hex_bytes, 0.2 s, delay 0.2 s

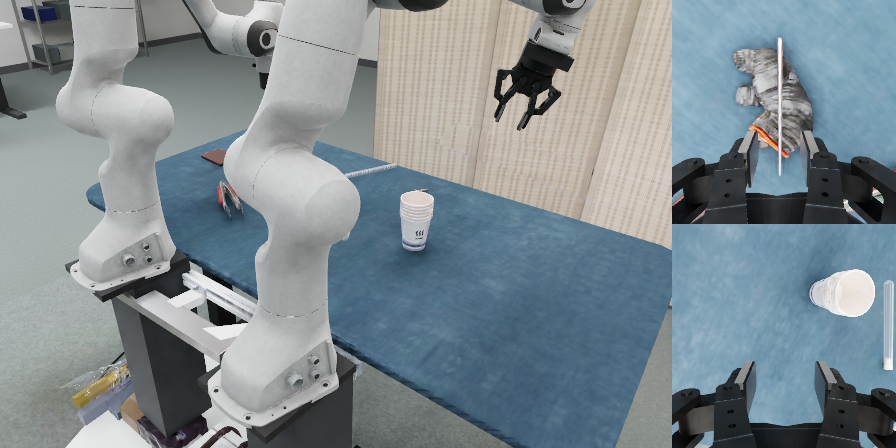R 368 354 1099, -30 95 3, -92 -30 25, 40. L -173 500 1489, 0 100 0, 3 0 -100, 30. Camera 664, 0 48 87, 100 0 0

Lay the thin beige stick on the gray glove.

done
